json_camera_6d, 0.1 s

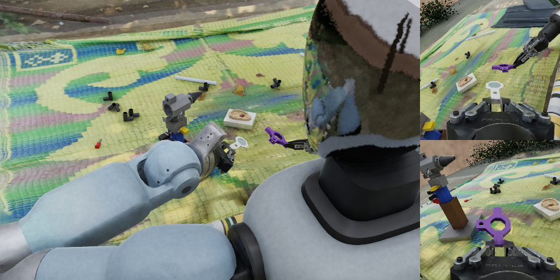R 226 13 1139, -84 2 54, 51 -29 81, 15. L 51 20 955, 39 -10 91, 69 68 -22, 15. Camera 883, 0 -75 -66
{"right": {"position": [0.226, 0.013, 1.139], "rotation": [-0.177, -0.956, -0.235, 0.506, -0.293, 0.811], "gripper": 0.015}, "left": {"position": [0.051, 0.020, 0.955], "rotation": [0.604, -0.722, -0.338, 0.694, 0.685, -0.222], "gripper": 0.015}}

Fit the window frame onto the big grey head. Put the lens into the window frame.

{"right": {"position": [0.222, 0.009, 1.133], "rotation": [-0.156, -0.959, -0.239, 0.506, -0.285, 0.814], "gripper": 0.000}, "left": {"position": [0.066, 0.017, 0.967], "rotation": [0.630, -0.705, -0.327, 0.679, 0.704, -0.210], "gripper": 0.000}}
